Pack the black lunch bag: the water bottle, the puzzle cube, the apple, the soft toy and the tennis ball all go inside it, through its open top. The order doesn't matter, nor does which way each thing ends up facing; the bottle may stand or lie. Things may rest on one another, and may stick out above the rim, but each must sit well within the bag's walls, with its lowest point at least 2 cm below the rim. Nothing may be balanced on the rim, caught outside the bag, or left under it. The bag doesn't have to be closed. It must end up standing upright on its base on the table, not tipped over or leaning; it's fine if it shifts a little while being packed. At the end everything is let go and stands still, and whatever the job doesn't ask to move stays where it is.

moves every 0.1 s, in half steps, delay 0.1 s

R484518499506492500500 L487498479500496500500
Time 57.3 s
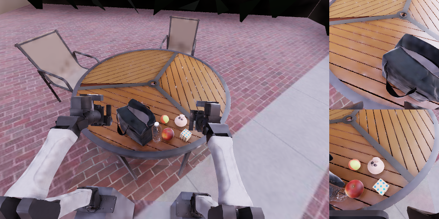C550 R549652349503569573600500496074 L425650354504567574600499496074

R469536498511484503500 L473498456499492501500
R457570489511478503500 L465498438499490501500
R446602484504470504500 L462508430496488501500
R445608485501470501500 L467520434493490501500
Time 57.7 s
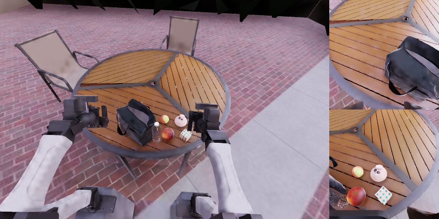C550 R547654352499558581600501501074 L421645349501564577600499500074

R448610485500470503500 L473524448490492502500
R448606485501470501500 L478522459490494502500
R450604482499470501500 L484522468492494503500
R449608481497470500500 L490524476490496502500
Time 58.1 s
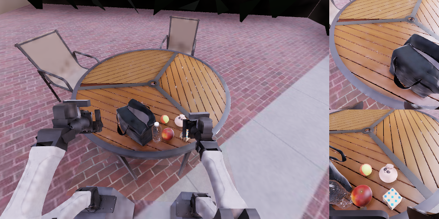C550 R540667353487552585599502514074 L417644342497563578600499505074

R450610482499470501500 L493528482490498502500
R450620479496470501500 L493530487489498500500
R447632474493470501500 L494530489490500502500
R445632471494468500500 L496530490490500502500
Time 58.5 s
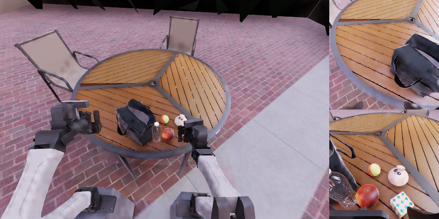C550 R534677354476543587597501526074 L417643340496563578600499505074

R445628471497468500500 L497530489490500502500
R450620471494472500500 L497530489489500500500
R457612469490476499500 L497530489490500499500
R464598471490480499500 L497530489492500500500
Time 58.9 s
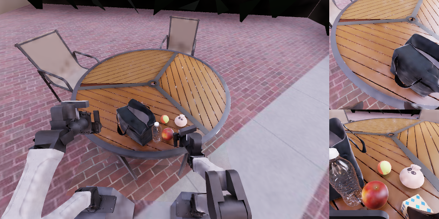C550 R527690355465536586593500538074 L417643340496563578600499505074

R470584471490484499500 L496530490490500502500
R474576469489486497500 L496530490490500502500
R481562468487488499500 L497528492492500500500
R487552476489492497500 L497528492492500500500
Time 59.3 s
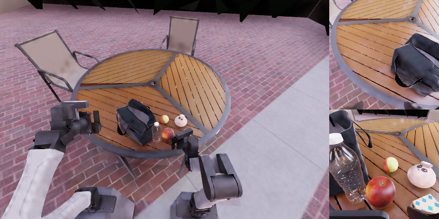C550 R523697355459534585590500543074 L416644340496563578600500506074

R489544483491494497500 L497528492492498500500
R490544487493494496500 L497528492492498500500
R489542492494494497500 L497528492492500500500
R489538494494494497500 L498528490490500499500
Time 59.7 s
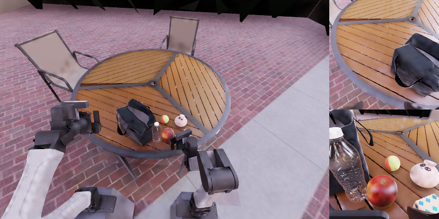C550 R522700356458533584590500544074 L416644340496563578600500506074

R487534496494494497500 L498528490490500499500
R489526494497496497500 L497528492492498500500
R490520496 L497528492492500500500
R491520492494496497500 L497528492492500500500
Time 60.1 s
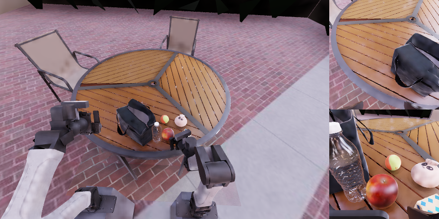C550 R521701357458533584589499545074 L416644340496563578600500506074

R494524489493496496500 L498528490492500500500
R496522490494496497500 L497528492492500500500
R496522490494496497500 L497528492492498500500
R494522489494496497500 L497528492492500500500
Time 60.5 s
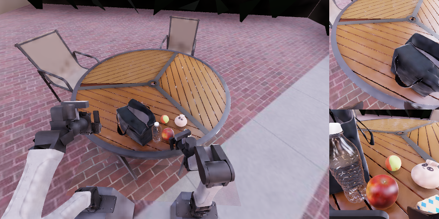C550 R521702357457532584589499545074 L416644340496563578600500506074

R494522489494496497500 L497528492492500500500
R494522489494496497500 L497528492492500500500
R496522490494496497500 L497528492492500500500
R496522490494496497500 L497528492492500500500
R494518492494496497500 L499520493492500500500
R494516492 L500516494494500500500
R494514492 L500516494494500500500
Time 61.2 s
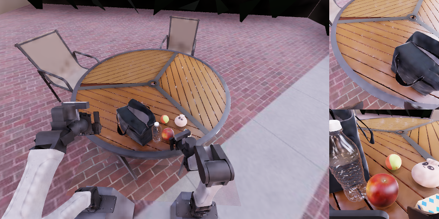C550 R521702357457533584589499545074 L416645340496564577600500506074

R494514492 L500516494494500500500
R494514492 L500516494494500500500
R494514492 L500516494494500500500
R494514492 L499514496
R494514492 L499512496
R494514492 L500508497
R496512493 L499506499
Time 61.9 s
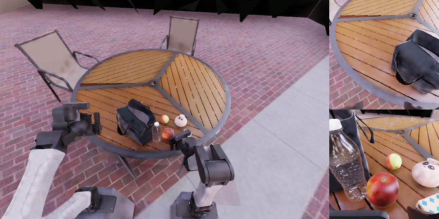C550 R521703356457534584589499546074 L416646339496565576600500506074

R497510494 L499504499
R499508496 L499504499
R499506496 L499504499
R499506496 L499504499
R500506497 L499504499
R500506497 L499504499
R494522500
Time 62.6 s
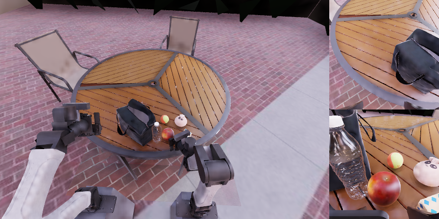C550 R521704356456535583588499547074 L416647339496565576600500506074

R490536504
R482546516
R478546531
R478532543499506501500
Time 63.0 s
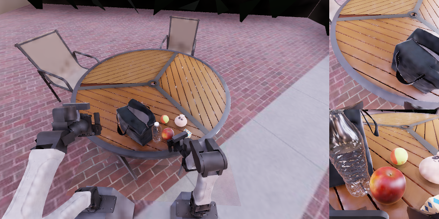C550 R518710357454536581587499549074 L416647339496566575600500506074

R482522547497508500500
R489510540499510501500
R493506533499510501500
R495508523497508503500
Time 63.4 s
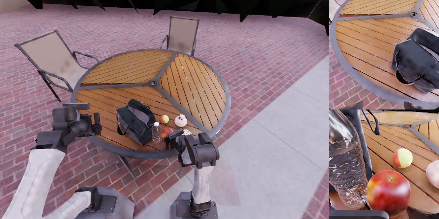C550 R514713364454536581587498550074 L416647339496566575600500506074

R495508523497508503500
R493480524501506504486
R492456526506504506486
R496462518504504504488
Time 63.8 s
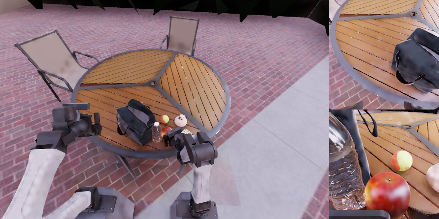C550 R513713367455536582587498549073 L416647339496566575600500506074

R497470514504504504489
R500476511504504504489
R500482511504504504489
R502484510504504504490
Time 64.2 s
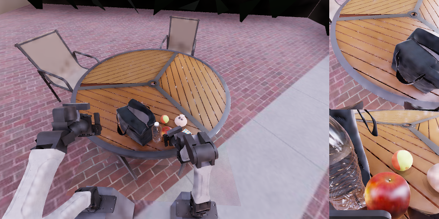C550 R512713367455538581587499549072 L416647339496566575600500506074

R502484510504506504490
R502484510503506503490
R502486510503506503490
R500484511504504504490
R500484511504504504490
R500484511504504504490
R502484510504504504490
R502484510503506503490
R502486510503504503490
R502484510504504504490
R502484510504504504490
R500486508503504503490
R500486508503504503490
R502484510503504503490
R502486510503504503490
R502484510506504503490
R513452518506506503490
R526420525507508504490
R540380534507512507490
R550342543510516510490
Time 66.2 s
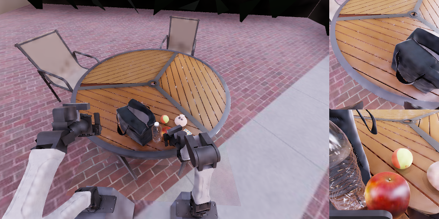C550 R513712366456542579588501548067 L416647339496566575600500506074

R540358548516514510460
R526358536511512511460
R514380514494512511460
R499362507490514516475
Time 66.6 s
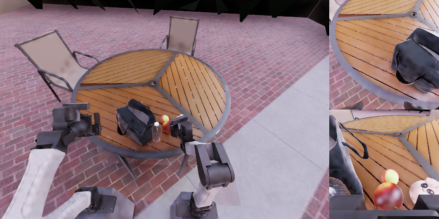C550 R518692372460541582590503543015 L416647339496566575600500506074

R483326520499516518500
R471338524495522523500
R458370523486526523500
R441400523478530526500
